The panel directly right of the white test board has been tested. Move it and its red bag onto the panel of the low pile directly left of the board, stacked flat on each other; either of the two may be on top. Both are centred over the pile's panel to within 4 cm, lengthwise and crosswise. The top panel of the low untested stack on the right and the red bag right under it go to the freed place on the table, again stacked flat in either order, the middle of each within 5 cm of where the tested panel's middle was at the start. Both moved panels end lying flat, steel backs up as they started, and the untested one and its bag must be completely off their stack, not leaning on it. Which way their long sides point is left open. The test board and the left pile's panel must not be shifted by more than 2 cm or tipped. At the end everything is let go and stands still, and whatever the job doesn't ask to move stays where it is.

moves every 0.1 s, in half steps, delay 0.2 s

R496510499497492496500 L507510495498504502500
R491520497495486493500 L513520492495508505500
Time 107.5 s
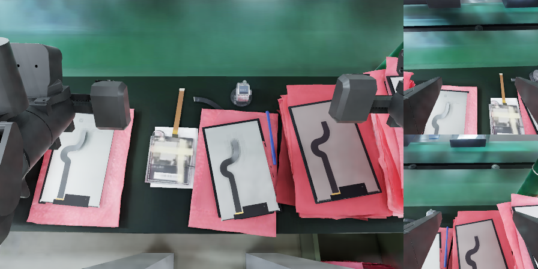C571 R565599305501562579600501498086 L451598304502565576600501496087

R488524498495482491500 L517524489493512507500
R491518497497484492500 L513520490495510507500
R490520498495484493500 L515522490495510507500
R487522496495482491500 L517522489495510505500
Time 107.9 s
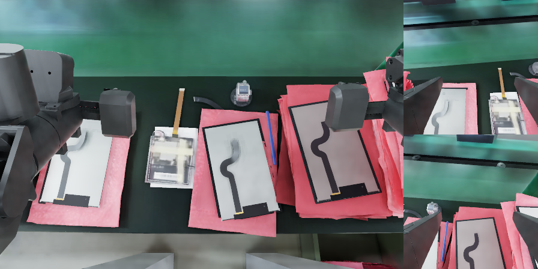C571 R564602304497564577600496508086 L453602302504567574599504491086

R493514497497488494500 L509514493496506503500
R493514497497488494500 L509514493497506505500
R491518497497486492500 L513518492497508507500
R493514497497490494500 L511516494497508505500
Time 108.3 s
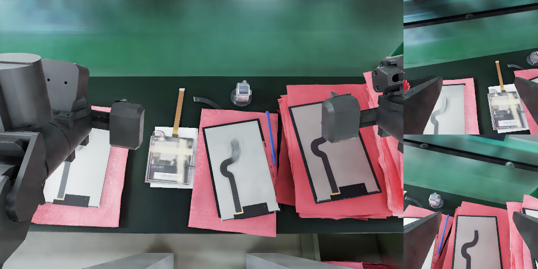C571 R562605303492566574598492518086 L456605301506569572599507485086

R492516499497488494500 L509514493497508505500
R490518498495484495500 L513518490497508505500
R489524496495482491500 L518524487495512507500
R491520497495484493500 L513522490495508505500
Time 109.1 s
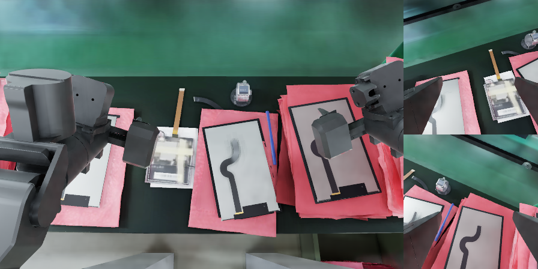C571 R559613302483572568591485539086 L461612297510574567595512472086

R491522495495484493500 L513520492495510507500
R490522498495482491500 L515520490495510507500
R494516499497488494500 L511514492496506503500
R494514499497488494500 L511516492496506503500
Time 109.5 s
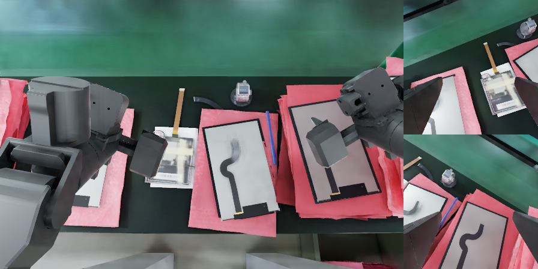C571 R557617301480575563585481550086 L464617295511577563592516465086

R490518498495486493500 L513520492495508505500
R493514497497490494500 L509514493497506505500
R493514497497488494500 L509514493497506505500
R491520497495486493500 L513520490495508507500
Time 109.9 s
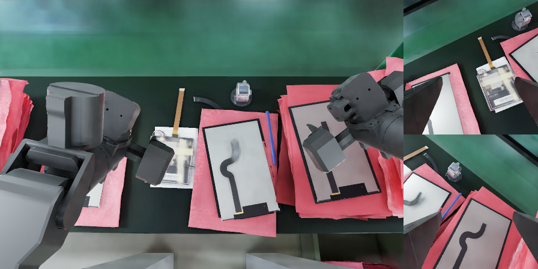C571 R555620300477578559579479558086 L467620293512579560590517459086

R488524498495482491500 L517522489495512507500
R490520498497484492500 L513522490495510505500
R491520495497484492500 L511522492495510505500
R489522496495482493500 L515522492495510507500
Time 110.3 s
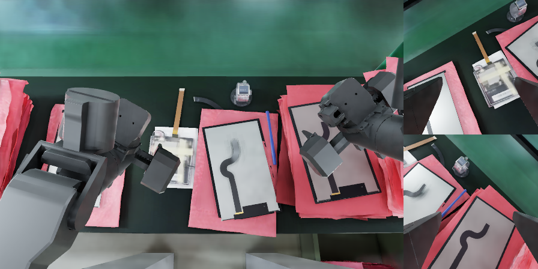C571 R554624300476580554571477566086 L469624291512581557586520454086

R490522498495482491500 L519522489495510507500
R491520497495484493500 L515520490495508505500
R491520497495484493500 L515522490495510507500
R490522498495482491500 L515522490495510507500
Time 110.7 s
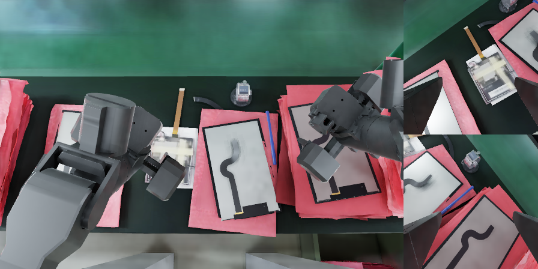C571 R552628299474584548562476575086 L472628289513584553582521447086

R491512497497488494500 L509516493497508505500
R493514497497488494500 L509516495497506505500
R491518497497486492500 L513520492495508505500
R494514499497490494500 L511514494496508503500
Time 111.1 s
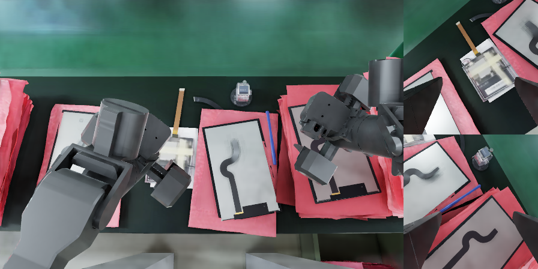C571 R550632298473586543552476582086 L475632288513586550578522442086

R493516497497488494500 L509514493497506505500
R491520497497486492500 L513520490495508507500
R491524495495482491500 L517524489495512507500
R491520497495484491500 L513520492495510505500
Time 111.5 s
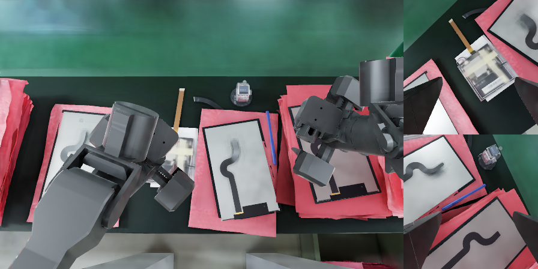C571 R549635297473588539544476586086 L477635286513587547574523437086

R491520497495484493500 L513520490495510505500
R490520498497482490500 L517522489495510505500
R490522498495482491500 L514524488495510507500
R491520497495484493500 L513520490495508507500
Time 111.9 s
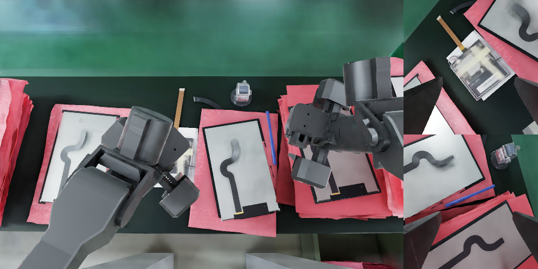C571 R547639296474591532532477592086 L480639284513589543568523431086

R491518497497486492500 L511518492495508507500
R491516497497486492500 L513516494497508505500
R493516497497488492500 L511516492497508505500
R495516497497490494500 L509516493497506505500
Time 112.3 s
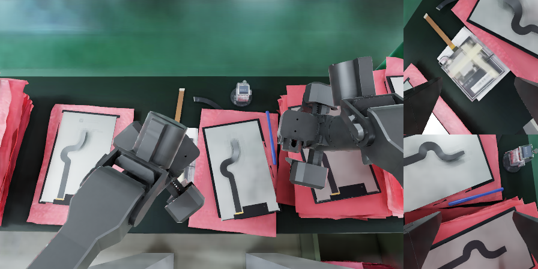C571 R545643296475593526520478596086 L482643282512591539563524426086

R493514497497490496500 L507512495497506505500
R494512499497490496500 L507512493496506503500
R496510501497492496500 L507510495498504502500
R496506501499494496500 L504508497
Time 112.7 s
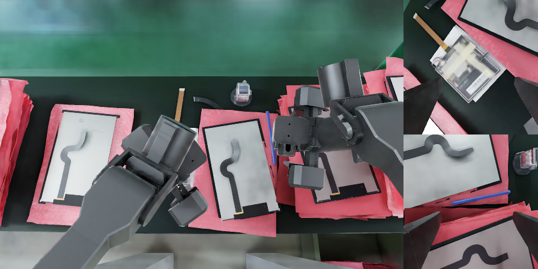C571 R544646295477595523512480597086 L484646281511592536559524423086

R496506501499494496500 L504508497498502502500
R498506498497494496500 L503508495496504503500
R496506499498494498500 L503508495
R498506500500496498500 L506506497498504502500
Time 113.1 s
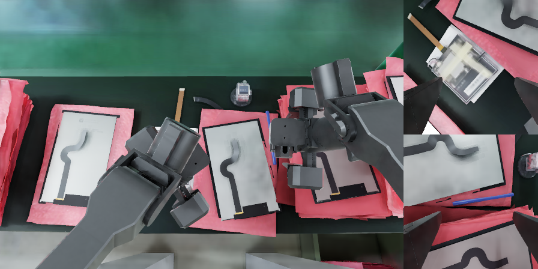C571 R543647295478595520507481598086 L485648280510593535557523421086

R496508501499494496500 L506508497
R496508499499494496500 L506508497498504502500
R496506501499494496500 L506508497
R498508498498494498500 L504508497498502502500
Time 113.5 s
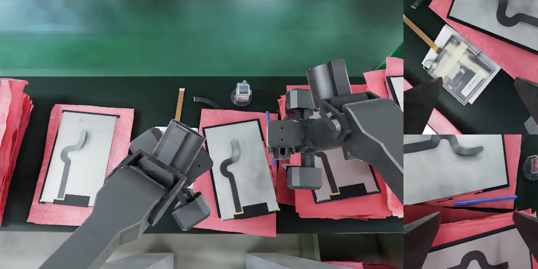C571 R543649295479596518503482598086 L486649279510594534554523419086

R496508501498494498500 L503508495498504502500
R496506501499494496500 L506508497
R496506501499494496500 L505508495498504502500
R498506500 L503506495
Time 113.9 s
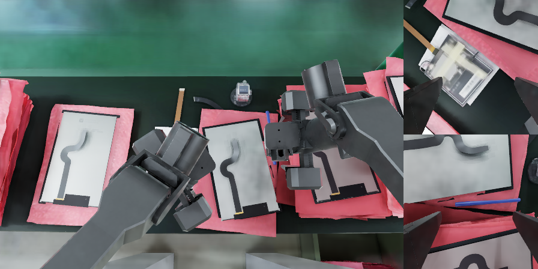C571 R542650294480597516498483599086 L487650279509594532552523418086

L502504498
hold
hold
hold
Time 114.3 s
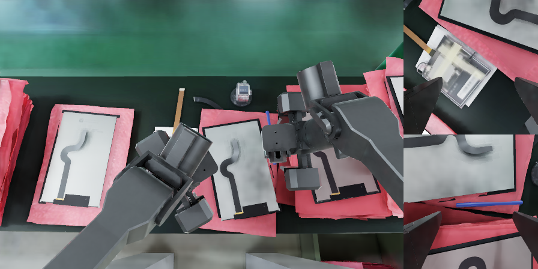C571 R542651294481597515496484599086 L488651278509594532551523417086

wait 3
R502510498499500496500 L500512500
R501524496499500492500 L500522498
R503530493500502490500 L503528495
R503530495500502490500 L503528495
R503528495501502492500 L504526497
R501524496501502492500 L504524497
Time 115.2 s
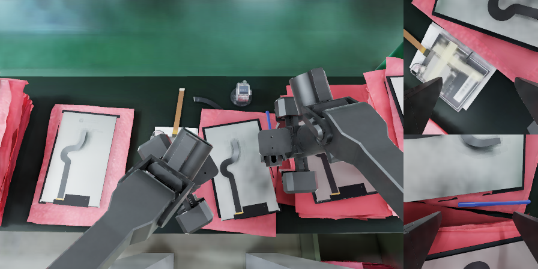C571 R542656293486598515495484599086 L488656278509594532550523417086

R503524493501500492500 L502522498
R501520496501500494500 L502520498
R502512498 L500512498
R500512500 L500510500
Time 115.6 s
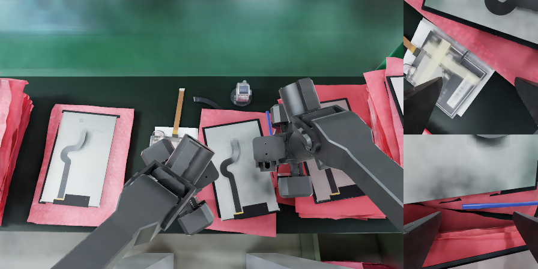C571 R542660292492598516494484599086 L489660277509594532550523417086

R500514500500500498500 L500512500
R500516500 L500514500
R500514498500502498500 L500514500
R500512500 L500512500
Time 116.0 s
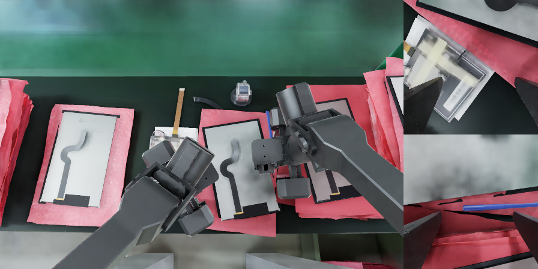C571 R543663292493598516494484599086 L489663277509594532550523417086

R500510500 L500510500
R498508502 L500508500
R500508500 L500504500
R496504499
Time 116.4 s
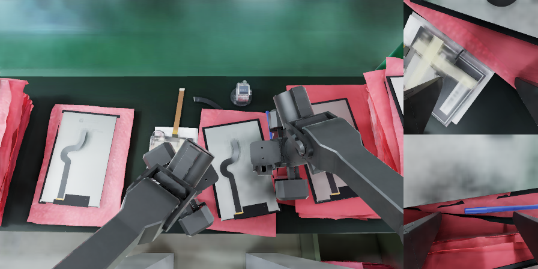C571 R543665292494599516495484599086 L489665277509594532550523417086

R491500497
R490500498
R490500500
R492500499
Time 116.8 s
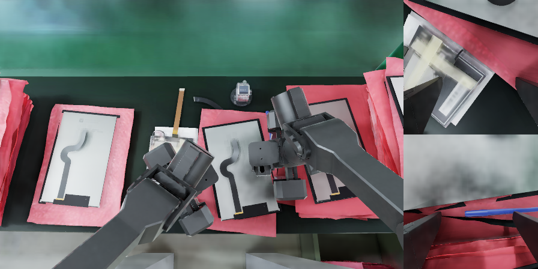C571 R542666291494599516495484599086 L489666277509594532550523417086

R492500499
R491500497
R490500500
R488500498500498502500
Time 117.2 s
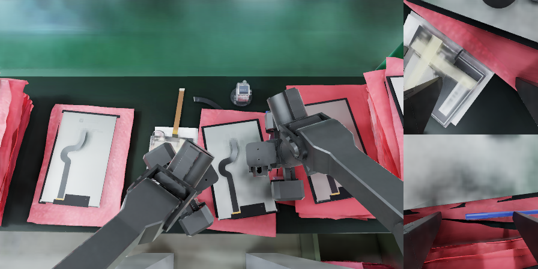C571 R541666291495599516495484599086 L489666277509594532550523417086

R490500498
R491500497
R494500499
R496500501
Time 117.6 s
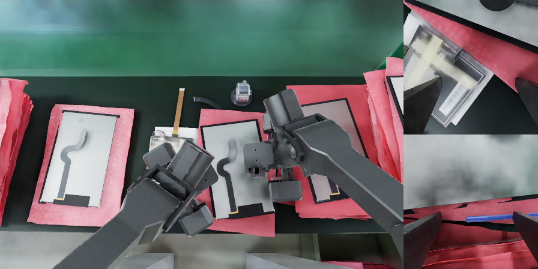C571 R540666291495599517494483598086 L488666277509594532550523417086

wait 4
R498498500 L500504500
L500510500
R492500499499500504500 L500508498
R486498498 L498504498
R479498497501498506500 L500504500
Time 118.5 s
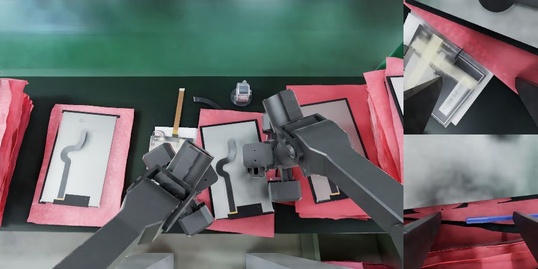C571 R539666291495599516494483598086 L488666277509594532550524417086

R475500496499498508500 L500504500
R483502495 L498504498
R483500496 L498506498
R490500498 L500504498
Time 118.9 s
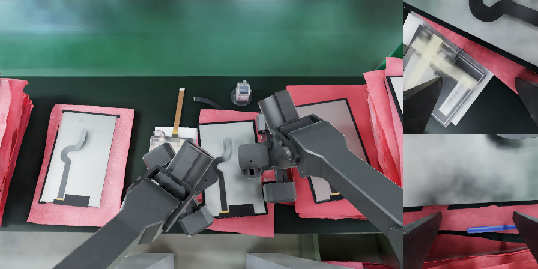C571 R535666290490598516494483598086 L488666277509594532550523417086

L500504498
R504488501 L500494498
R508478501500500502500 L500482498
R508474497501500508500 L501478508496500501500
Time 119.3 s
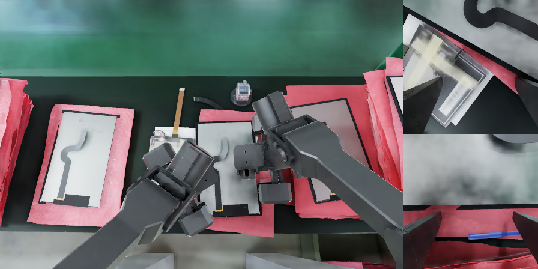C571 R533665290490598516494484599086 L488666277509594532550524417086

R505474493504500512500 L502476514494500499500
R504476487504500512500 L505474517
R504478487502500510500 L502476516496500499500
R507482491501500508500 L504482512
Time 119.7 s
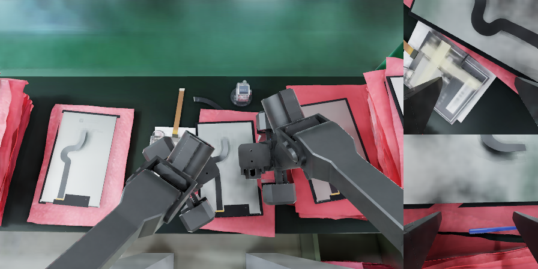C571 R533661288483597516495483598086 L489661279510595530551521417086

R506490487503500506500 L503490518494500499500
R505498481505500503500 L506496523491502497500
R505502477505502503500 L504496528489500496500
R505500477505502505500 L506498527491500495500
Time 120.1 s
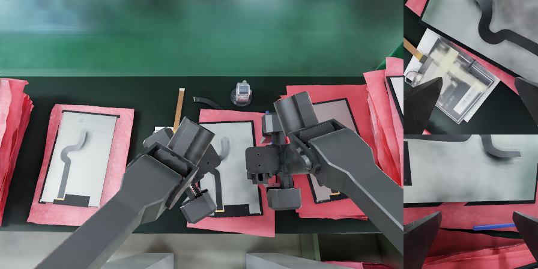C571 R533658286477596518496481598086 L490658282511596527551518416086

R503500479505502505500 L504500528491500497500
R503500479505502505500 L504498528491500497500
R505500483505502503500 L505498521491500497500
R505500481505502503500 L503498522491500497500
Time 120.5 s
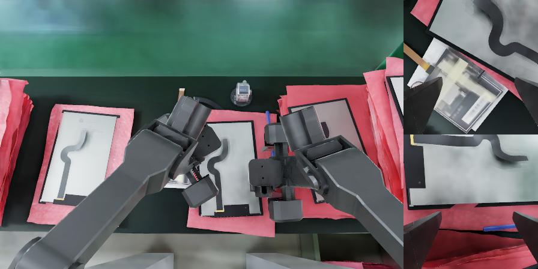C571 R533658281473594521498478597086 L491658288514597521552511415086

R505500479505502503500 L506500525491500497500
R503500477505502505500 L504498528491500497500
R503500479505502505500 L506498527490502498500
R503500479505502505500 L506498527490502498500
